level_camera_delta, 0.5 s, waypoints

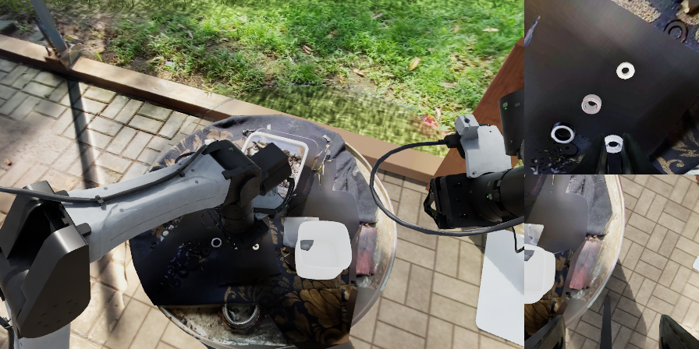R 277 438 241, -2 91 41, 100 -2 9, 59. L -43 632 267, 0 100 -1, 63 0 -78, 12. Camera 696, 0 83 56, 100 0 0

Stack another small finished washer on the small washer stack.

R500500500500500500501 L511519501499497500493
